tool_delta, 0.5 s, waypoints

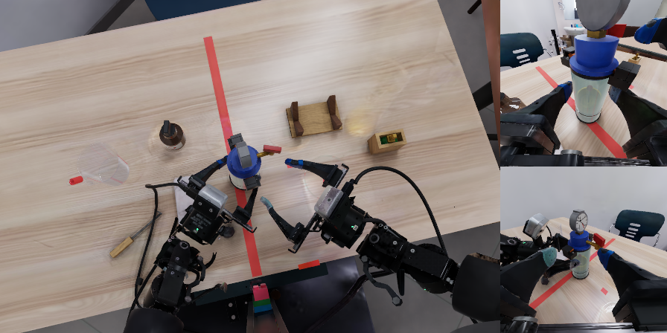R 47 621 110, -83 7 55, 55 -1 83, 69. L -10 688 145, 56 7 83, 83 0 -56, 60. Camera 779, 1 98 21, 100 -1 0

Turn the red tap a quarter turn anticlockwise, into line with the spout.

R505512515500501501502 L500500501501500500459
